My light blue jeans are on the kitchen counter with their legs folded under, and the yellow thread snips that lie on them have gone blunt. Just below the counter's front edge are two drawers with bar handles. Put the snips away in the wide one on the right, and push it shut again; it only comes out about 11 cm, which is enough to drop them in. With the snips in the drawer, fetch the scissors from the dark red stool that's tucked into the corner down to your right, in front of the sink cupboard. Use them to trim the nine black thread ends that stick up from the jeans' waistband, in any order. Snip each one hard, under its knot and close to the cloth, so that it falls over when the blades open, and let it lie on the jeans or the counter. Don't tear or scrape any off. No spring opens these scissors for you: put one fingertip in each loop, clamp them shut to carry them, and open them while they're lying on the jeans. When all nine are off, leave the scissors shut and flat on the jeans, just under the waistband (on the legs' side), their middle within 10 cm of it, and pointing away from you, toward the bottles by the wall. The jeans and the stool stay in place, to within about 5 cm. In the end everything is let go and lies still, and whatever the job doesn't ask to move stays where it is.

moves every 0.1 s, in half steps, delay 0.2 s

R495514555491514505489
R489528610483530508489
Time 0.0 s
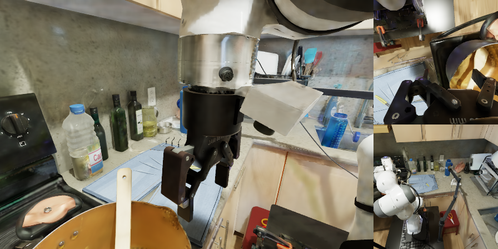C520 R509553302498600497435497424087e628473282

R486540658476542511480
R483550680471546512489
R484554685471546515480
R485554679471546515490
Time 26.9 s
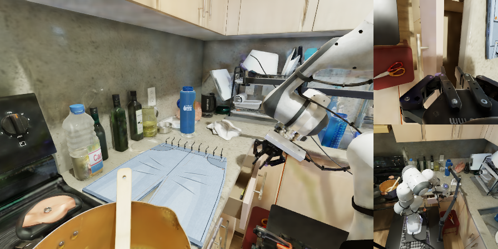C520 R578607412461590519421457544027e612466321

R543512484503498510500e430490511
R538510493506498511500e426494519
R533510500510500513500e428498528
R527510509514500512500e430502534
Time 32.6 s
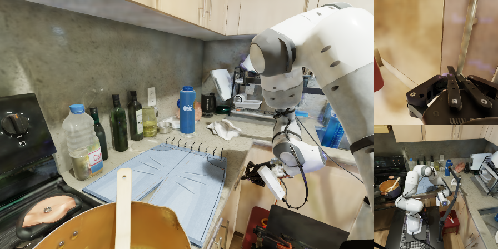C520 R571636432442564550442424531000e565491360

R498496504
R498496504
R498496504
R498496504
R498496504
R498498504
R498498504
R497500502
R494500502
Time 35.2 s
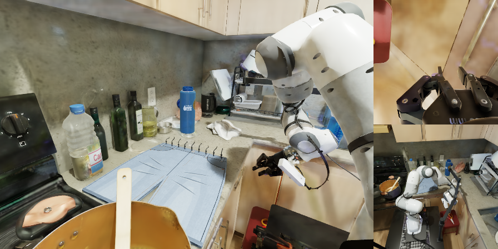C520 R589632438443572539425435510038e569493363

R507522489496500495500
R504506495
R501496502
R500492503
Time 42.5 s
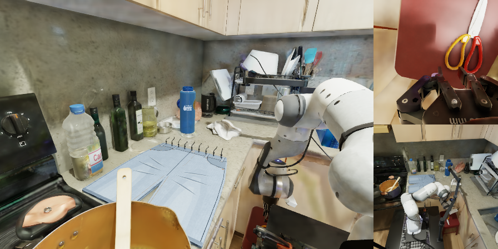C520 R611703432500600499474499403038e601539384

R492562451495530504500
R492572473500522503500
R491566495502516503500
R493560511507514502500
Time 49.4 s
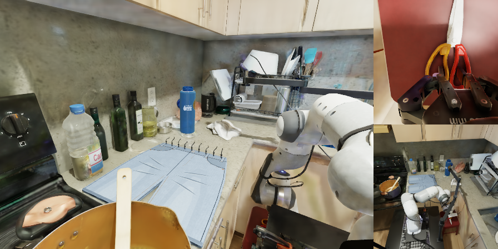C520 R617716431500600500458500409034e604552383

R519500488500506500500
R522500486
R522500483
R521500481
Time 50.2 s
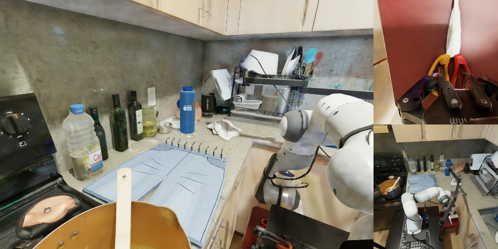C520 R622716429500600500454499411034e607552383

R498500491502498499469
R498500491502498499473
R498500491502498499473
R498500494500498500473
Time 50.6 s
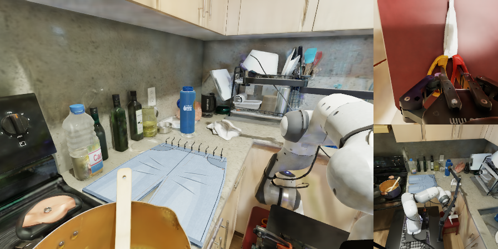C520 R622716429500600500455499411027e607552383

R498500494
hold
hold
hold
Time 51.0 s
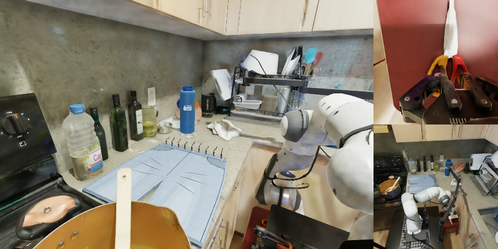C520 R622716428500600500456500410027e607551383

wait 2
R501476502
R503454500
R495408496
R488368494
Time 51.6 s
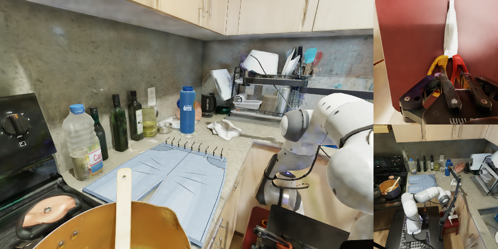C520 R622716427500600499456499410027e607550383

R481334489
R476312483
R476298476500498500490
R475292471
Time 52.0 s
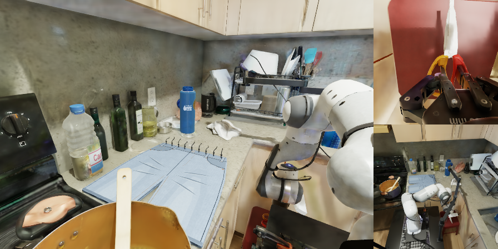C520 R621702427500600500456500410027e607536382

R474288467499496498490
R476286466497496500490
R473286462496494498490
R470288462497492500490
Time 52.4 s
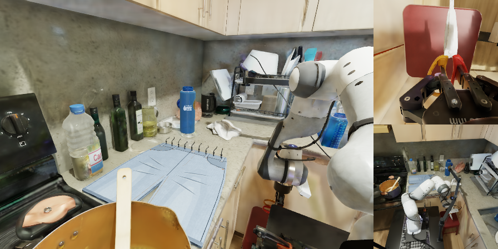C520 R617675425500600502458501409027e604511376

R458292456497488500490
R449298451497482500490
R437304442497478500490
R426310438498476501490
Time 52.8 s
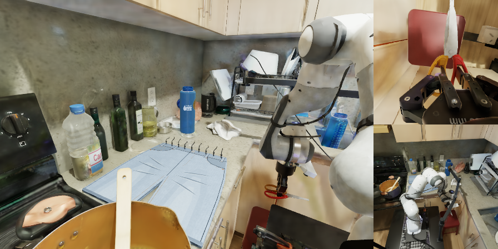C520 R612648421500600501464501407027e597487361

R421312435500476500490
R418312434500476500490
R415318437503474500490
R412322439503472500490
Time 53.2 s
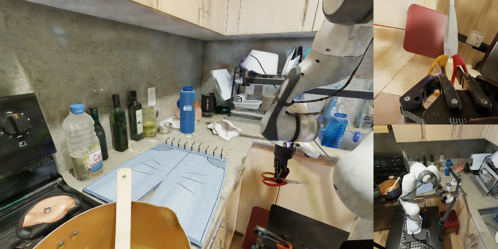C520 R602623412500600499480499402027e593471338

R394344448503466500490
R377366456504460499490
R355398466504452499490
R339422476503444500490
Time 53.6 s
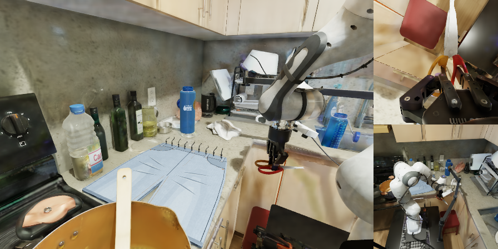C520 R587601403500600498498498400027e593463313

R330440483503438500490
R325448490501436502490
R320454503503436500490
R316456514504436499490
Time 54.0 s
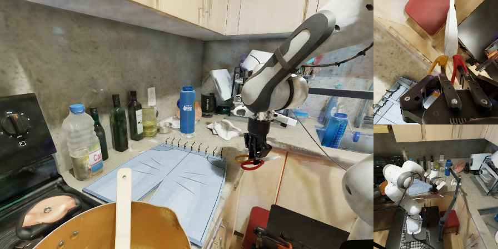C520 R563592396502600500528500404027e592462302

R318468533508438494490
R319478547510438490490
R322490565516438485490
R322500578521440484490
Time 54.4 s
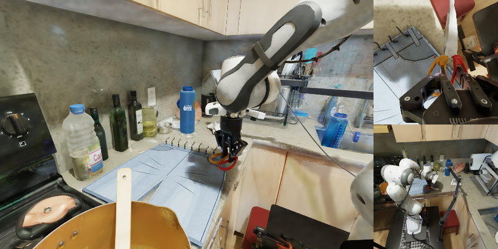C520 R538588394504600505559502420027e589462304

R318506586523440484490
R314510587525444483490
R310510588526446485490
R307510587527448486490
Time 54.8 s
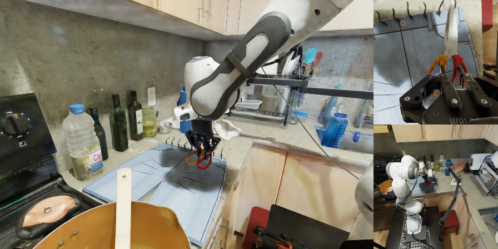C520 R516589400510598518584501446027e580464315

R356504572519466492490
R406500555510486497490
R449494545507500499490
R471484538506506501490
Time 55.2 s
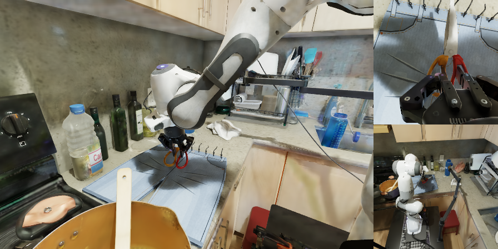C520 R494592407510594532596499472027e570469327

R479480532506506501490
R482480526506508501490
R484484522504508502490
R488492514503506500490
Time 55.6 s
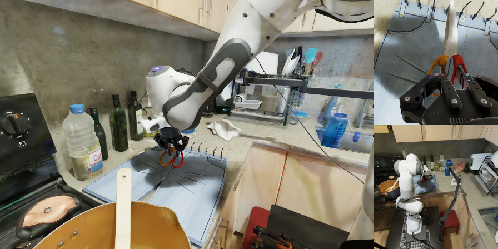C520 R490592410510594533596499474026e568470331

R492498506
R497502502
hold
hold
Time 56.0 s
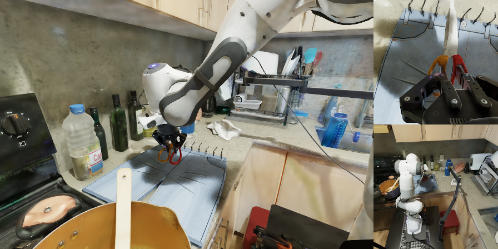C520 R488590412511593534596500471026e567471331

hold
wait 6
R475508510490498503490
R449520522478498507490
R422530533467498510490
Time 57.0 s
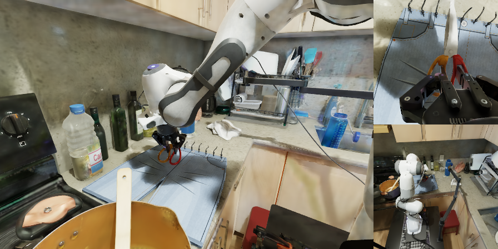C520 R488591412511593534596499470026e566472333

R406542543461496512490
R397550547459496512490
R394554550457494513490
R397552547458494515490
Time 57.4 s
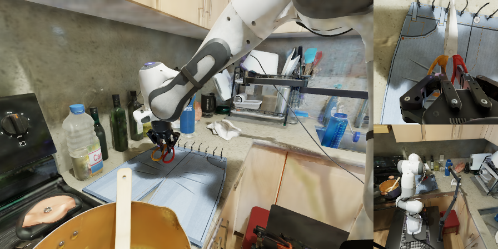C520 R480592416508597524595500470026e562476339

R400550545460496514490
R427548534469496512490
R450546524479496509490
R469536512486496508490
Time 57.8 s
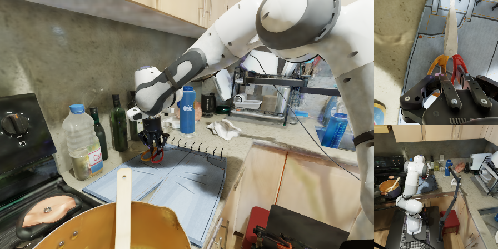C520 R468599422504600508596498471026e556488351

R480526503488496507490
R486512498491496507514
R489506496492496506511
R490506490492496506511
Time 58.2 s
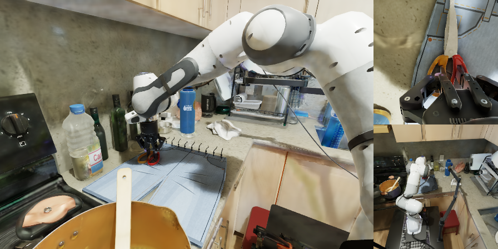C520 R465604425503600504596498471027e553494355

R489508486492496506505
R492508486492498506506
R493510488492498506506
R495512491491498505522
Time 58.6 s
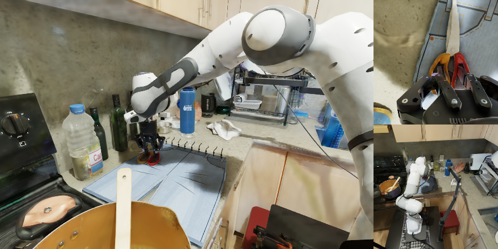C520 R464603424502600504596499471038e552495355

R497512492491498505518
R498512497491498505518
R498512504492498506512
R500512510492498506500
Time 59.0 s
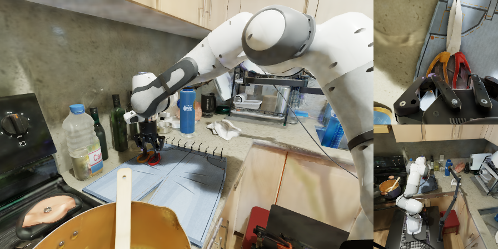C520 R464603424502600503596499472054e552495355

R502510516492498506500
R500512513491498505500
R499512508491496505500
R497514502491496505500
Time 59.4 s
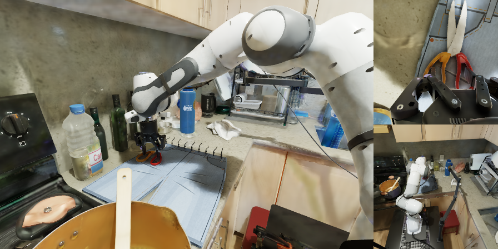C520 R464603425502600504596499471062e553495356

R497514500491496505500
R496514498491496505500
R496514498491498505500
R497514500494498505500
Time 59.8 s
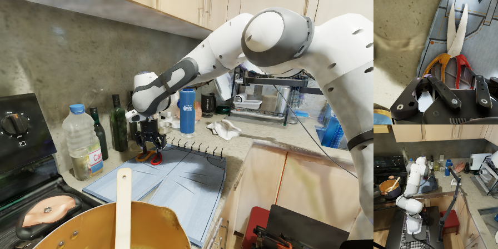C520 R464603426502600503596499471062e553495356

R497514500495498504500
R497514500
R497514500
R497514500
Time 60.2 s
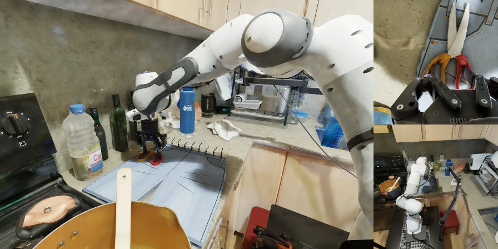C520 R464603426501600500596500472062e553496357

R497514500
R497514500
R497502500
R500492500
R499490493498500501493
R496490485500500500493
R495492474500500500491
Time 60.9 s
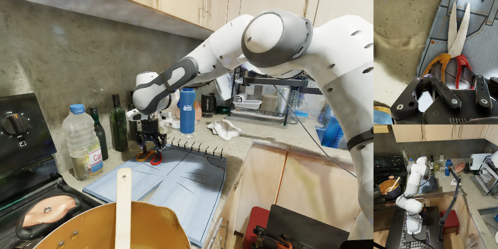C520 R464603426500600500596500473061e553496357

R495494464
R497500467
R500504474
R502506483
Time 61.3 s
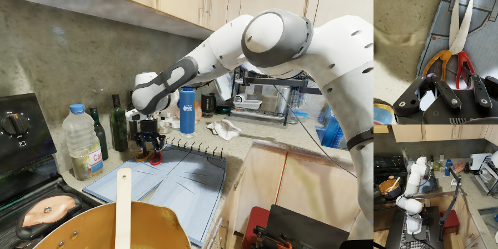C520 R463603424500600499596500474051e553496357

R503504490
R502502499504504502500
R502498506504504502500
R501500512504504502500
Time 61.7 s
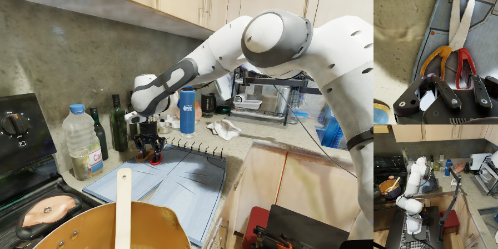C520 R463605422501600497597499474051e553496357

R502500516504504502500
R499500516506504501510
R497502512506504501510
R497500515506502501508
R496498518506502501500
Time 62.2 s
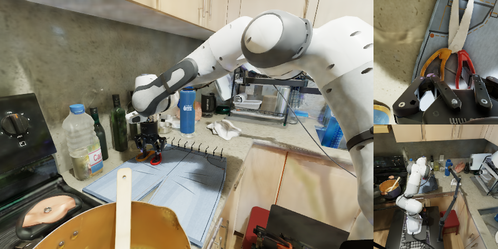C520 R464605423501600497596499474057e553496357

R500496523506502501500
R501496524
R503494520
R502494516
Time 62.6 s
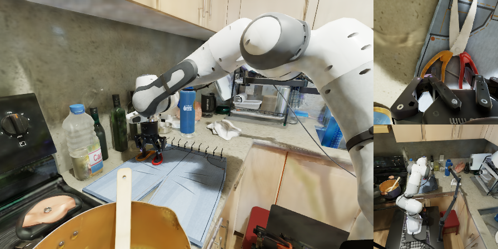C520 R464606425500600498596499473061e553497358

R503494510
R502494506
R502494506
R502494506
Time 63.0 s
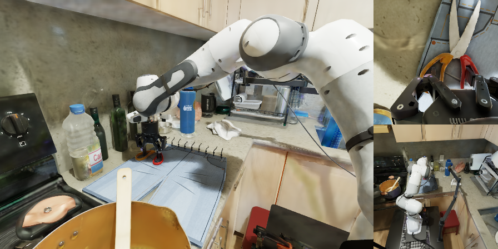C520 R464606426500600498596500473061e553498359

R502494506
R501494504
R501494504
R500496503
R500496500
R500496500
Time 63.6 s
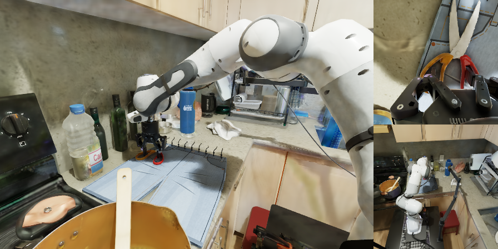C520 R464606427500600498596500472061e553498358

R500496500
hold
hold
hold
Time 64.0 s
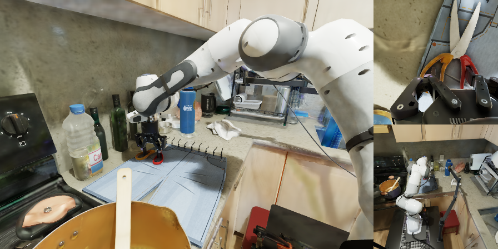C520 R464605427500600500596500473061e552498358

R503500498
R503502498
R503502498
R501502507
R499502518
R503502533
R504502545
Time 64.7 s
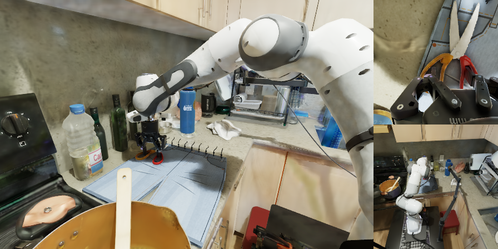C520 R464605428500600500596500473061e552498358

R508504552
R509506557
R511510553
R510510548494496499500
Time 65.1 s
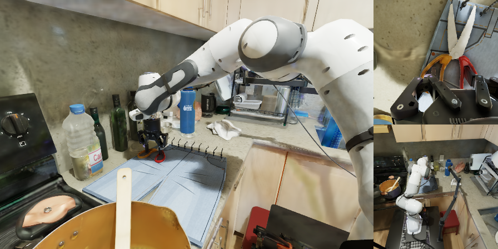C520 R466604432500600502596500471061e553498359

R508510539493496501500
R505508532493496501500
R500508520493496501500
R499506511494498499500
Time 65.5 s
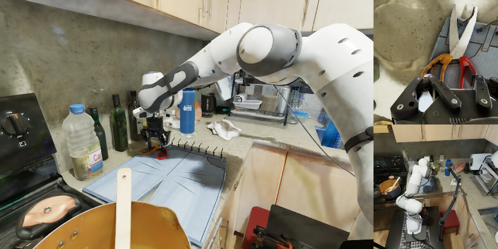C520 R467604439500600503596501471061e553501361

R498506504494498499460
R497506502493498498460
R497508502494498499460
R496510501493498501460
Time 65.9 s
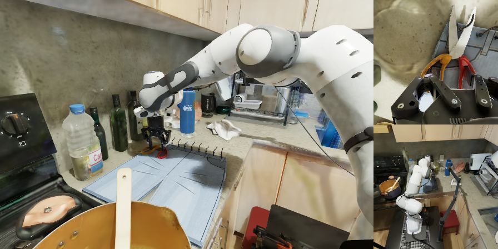C520 R468603440500600503596501471053e553501361

R497510502494498499460
R497512502494498499460
R497514502494498499510
R497514502494496499510
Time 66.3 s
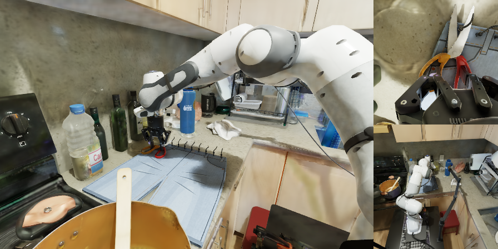C520 R468603440500600502596501471044e553502361

R497516502496496501524
R497514502497498502519
R497508500498498501515
R497502500498500501505
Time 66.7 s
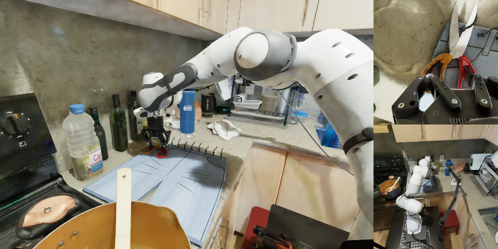C520 R468605440501600501596500472061e552503362

R497498500
R497496500
R499494498
R499492498
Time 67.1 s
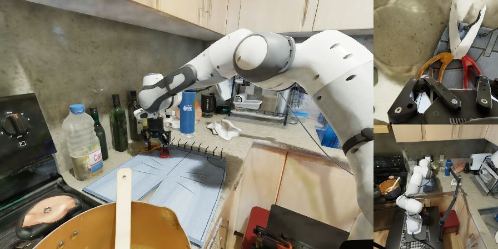C520 R468606440501600500596500472072e552504363

R499494498
R500494497
R499496496
R499496496
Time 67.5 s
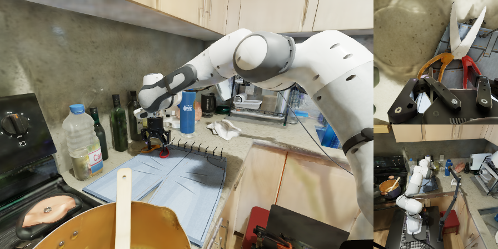C520 R467605441500600501596500472072e552504363

R499498496
R500498497
hold
hold
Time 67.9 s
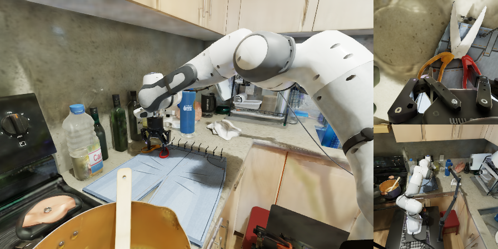C520 R467605440500600500596500472072e552504363

R499498496500500500484
R499496493500500500484
R499494493500500500471
R501494494500500500481
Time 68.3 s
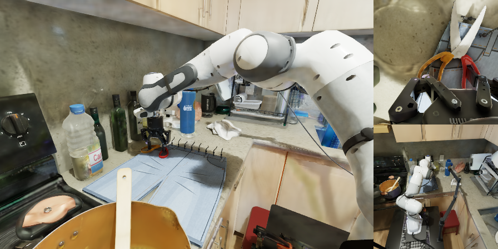C520 R467605440500600500596500472064e552504363

R502494496500500500460
R502494496500500500460
R502496496500500500463
R502496496500500500473
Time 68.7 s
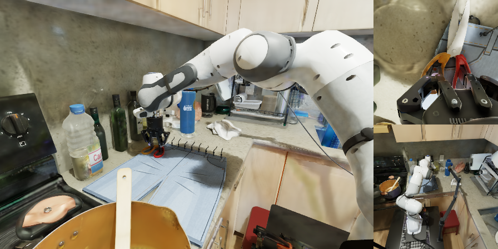C520 R467605440500600500596500472032e552504363

R502498496500500500473
R502496496500500500473
R500488487
R498482478
R506482455
R514484436
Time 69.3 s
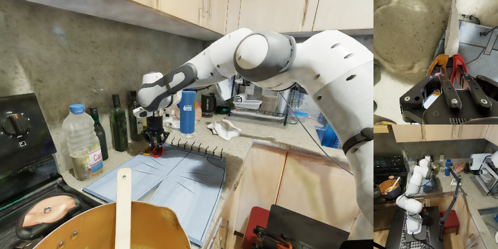C520 R467604440500600500596500473026e552503362

R520490421
R523492416
R528494412504506502490
R530494411504506502490
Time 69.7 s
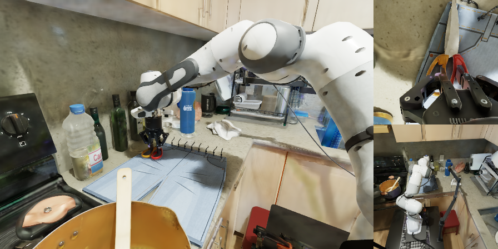C520 R467603431501600498597499475026e554498359

R525502435504508502490
R520508457505508504490
R512510480504508505490
R506512495504508505490
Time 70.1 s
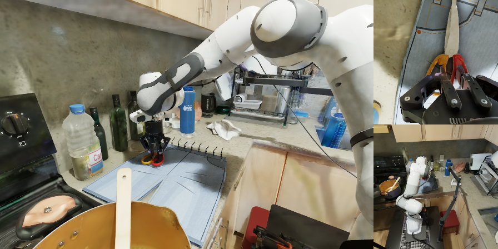C520 R470603420502600498597498476026e556491354

R501506502504508505514
R500506503504506505512
R498506501504506505512
R497504500504506505505
